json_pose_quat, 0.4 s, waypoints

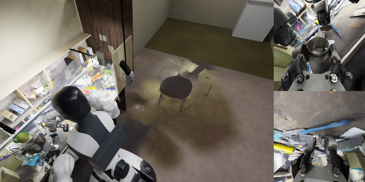R 414 107 25, 17 18 -97, -73 68 0, 23. L 300 208 64, 88 -47 -9, -45 -72 -53, 59. Camera -526 269 1293, 33 -59 -74, -87 -49 0
{"right": {"position": [0.414, 0.107, 0.025], "rotation": [0.112, -0.398, 0.909, 0.047], "gripper": 0.023}, "left": {"position": [0.300, 0.208, 0.064], "rotation": [0.022, -0.638, 0.374, -0.673], "gripper": 0.059}}

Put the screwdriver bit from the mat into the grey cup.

{"right": {"position": [0.418, 0.108, 0.026], "rotation": [0.117, -0.404, 0.905, 0.055], "gripper": 0.011}, "left": {"gripper": 0.048}}
